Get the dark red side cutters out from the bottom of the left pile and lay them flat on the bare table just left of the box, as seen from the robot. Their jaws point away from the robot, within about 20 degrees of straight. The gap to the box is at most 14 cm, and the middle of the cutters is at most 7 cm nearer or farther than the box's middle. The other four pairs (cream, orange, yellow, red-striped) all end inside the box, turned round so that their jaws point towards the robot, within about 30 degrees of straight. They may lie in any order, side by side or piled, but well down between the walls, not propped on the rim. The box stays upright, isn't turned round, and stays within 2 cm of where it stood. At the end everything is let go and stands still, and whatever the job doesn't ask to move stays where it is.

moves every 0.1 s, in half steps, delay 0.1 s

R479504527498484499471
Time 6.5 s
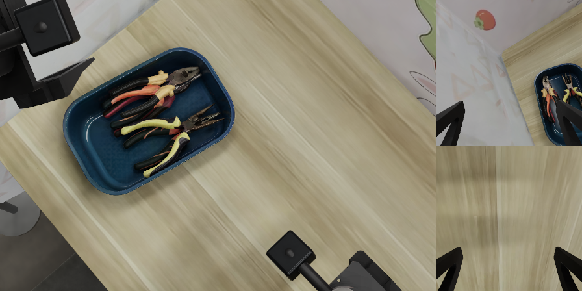C577 R540721247504600505573494568089e536637167 L466662322559561553532542415089e362627265

R461510554496470499470
R436514582496456502482
R433514593498450499500
R427514596497448497500e518510604
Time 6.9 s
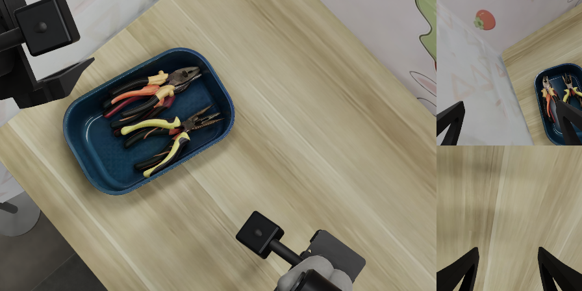C577 R532723258504600504557494582058e539641177 L466662322559561553532542415089e362627265

R426516594494448498500e512508611
R429510600495448496500
R429512600498448496500
R425518592497448497500
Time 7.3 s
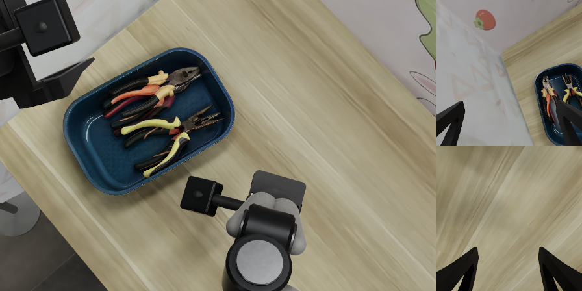C577 R520726275504600503529496596058e542643195 L466662322559561553532542415089e362627265

R427518590495448496500
R425516592497448495500
R423516595498448496500
R424516590497450497500
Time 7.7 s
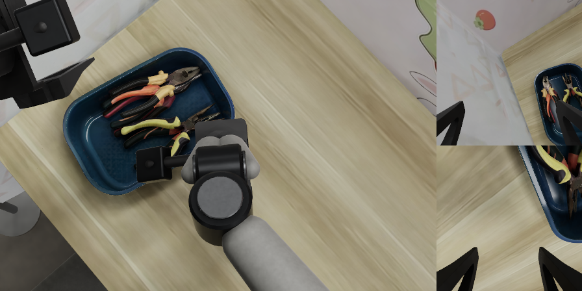C577 R504730295506600504489497599058e538648217 L466662322559561553532542415089e362627265

R428516586498454496500
R442510569500464497500
R454508550498472499500
R472506532498484499500
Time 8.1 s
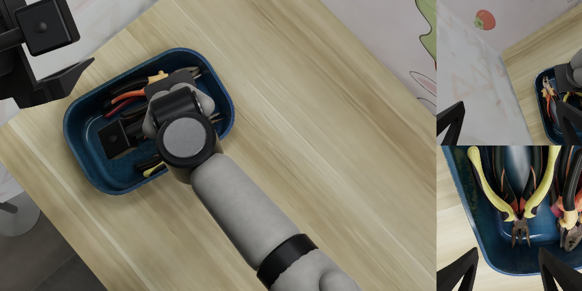C577 R493732309507600505462498592058e531652231 L466662322559561553532542415089e362627265

R487504521498492499500
R493504508
R499502504
hold
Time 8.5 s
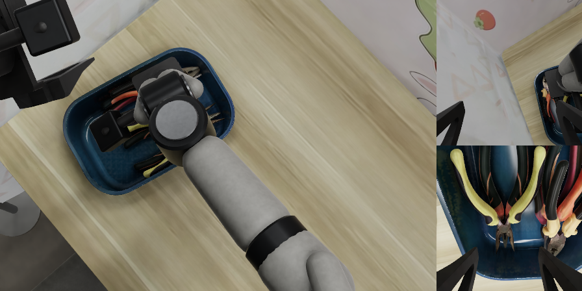C577 R489732314507600505454499589058e528653235 L466662322559561553532542415089e362627265

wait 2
R501518496500496500500
R501536490500494500500
R501550490
R498556490499496502500
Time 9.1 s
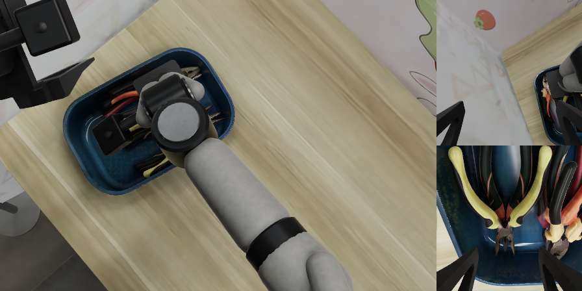C577 R490736313508600505453499588058e528655235 L466662322559561553532542415089e362627265

R495546496
R494538498
R496530499
R496524499
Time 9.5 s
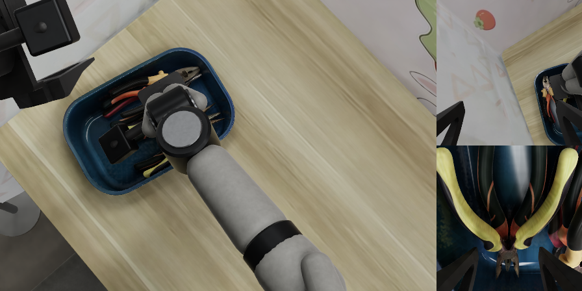C577 R490744312507600504452500587058e527659236 L466662322559561553532542415089e362627265

R496514499
R496508499
R498504499
hold
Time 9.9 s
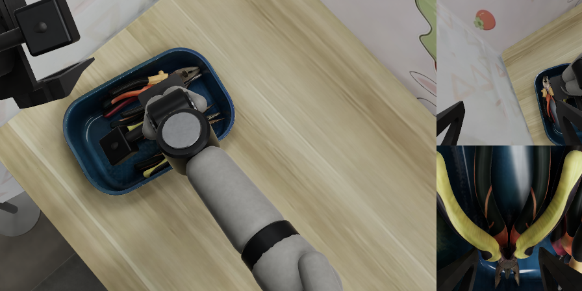C577 R490746312507600504451500587058e527660236 L466662322559561553532542415089e362627265

hold
hold
hold
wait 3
R499500502500500500460
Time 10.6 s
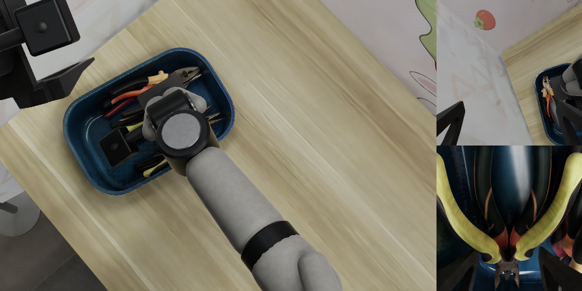C577 R490747312507600505451499587058e527660236 L466662322559561553532542415089e362627265

R500500500500500500460
R500500500500500500460
R501500498498500499462
R501500498498500499462
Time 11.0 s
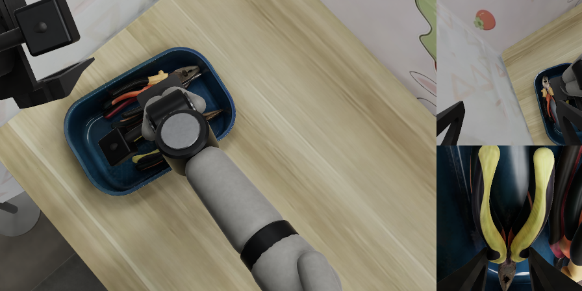C577 R489747312507600505451499587038e527660236 L466662322559561553532542415089e362627265

R501500498500500500462
R503458503
R505418504500502500490
R512390492501490498490
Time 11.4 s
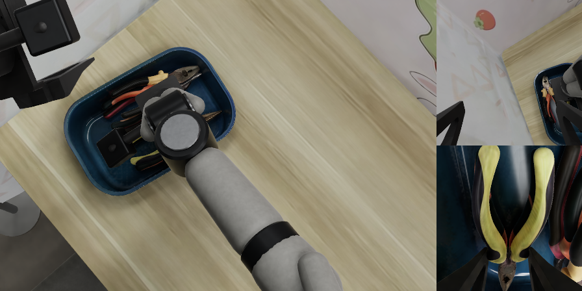C577 R488744311506600504450500587038e528658235 L466662322559561553532542415089e362627265

R526386483504480498490
R552438431500458497490
R571480403500444497490
R584502388500438497490
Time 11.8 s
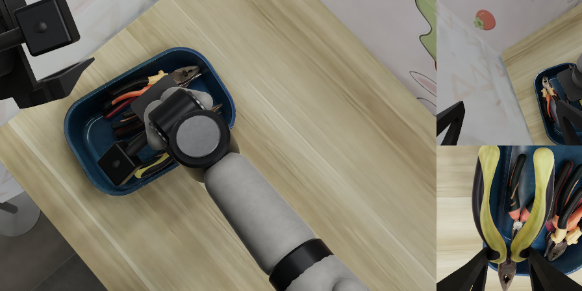C577 R492728303504600506431498573038e534646227 L466662322559561553532542415089e362627265

R582500388500438497490
R574492394503438497490
R571492395501438498490
R569494393500438500490
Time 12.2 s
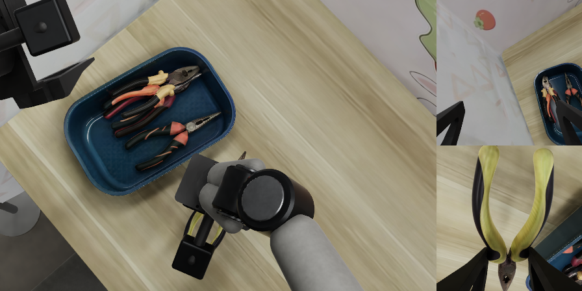C577 R505729284502600508408499540038e539638211 L466662322559561553532542415089e362627265

R569496393500438500490
R559518402500444500490
R551542411500452500490
R521576452500474503490
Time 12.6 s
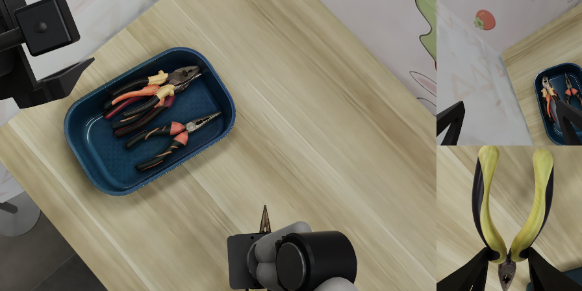C577 R521731261501600509400502491038e540635195 L466662322559561553532542415089e362627265

R497596482499494504490
R488582505
R488554511
R493530508
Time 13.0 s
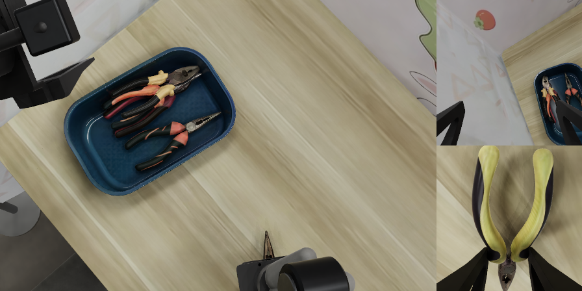C577 R522748255498600507401499485038e542645193 L466662322559561553532542415089e362627265

R499518510
R498506509
R496502507
R498500506
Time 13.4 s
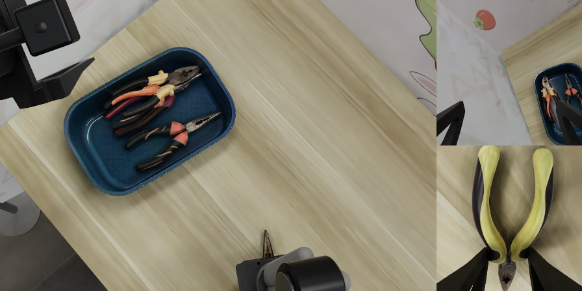C577 R523751256499600507401500484038e542647194 L466662322559561553532542415089e362627265

R496498505
R495498506
R495498506
R496498505
R497498503
